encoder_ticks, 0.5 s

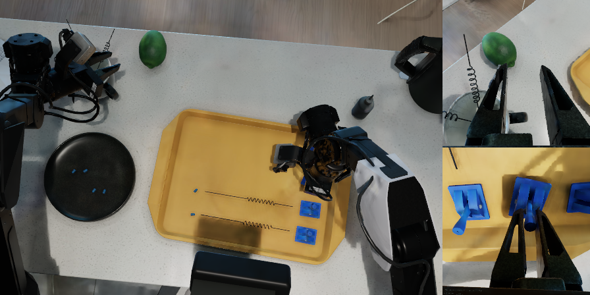R joints 27 137 -107 43 -7 -58, 399 -140 48, 0 0 -100, 99 -11 0, 9. L joints 11 118 -74 -21 -43 28, 534 313 186, 67 -56 -49, -64 -77 1, 28. Camera 144 24 1118, 26 4 -96, 17 -99 0
2350,3609,835,2536,1968,1386,9,2170,3391,1205,1806,1554,2370,28

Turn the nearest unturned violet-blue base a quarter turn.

2349,3617,827,2539,1970,1200,34,2215,3510,1084,1666,1466,2286,28
